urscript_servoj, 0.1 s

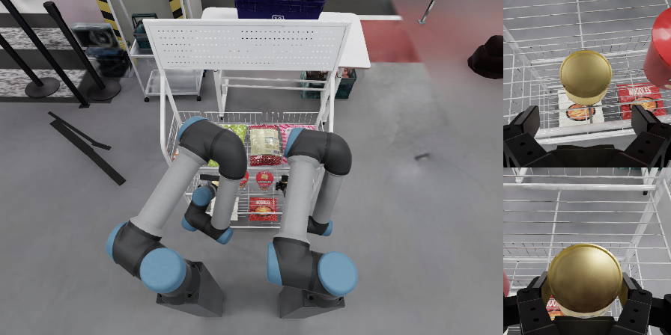R joints -191 -8 122 -250 -82 -8, 529 -183 -214, 72 0 -69, 0 -100 0, 59. L joints -210 -17 133 -238 -76 -21, 483 192 -196, 57 -5 -82, -9 -100 0, 85. Camera -150 -9 1033, 53 1 -85, 2 -100 0
servoj([-3.3340, -0.1483, 2.1346, -4.3563, -1.4355, -0.1317]) # right
rq_move(79) # right
servoj([-3.6704, -0.3019, 2.3236, -4.1557, -1.3251, -0.3671]) # left
rq_move(0) # left

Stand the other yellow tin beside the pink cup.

servoj([-3.3287, -0.1317, 2.1182, -4.3532, -1.4394, -0.1291]) # right
rq_move(200) # right
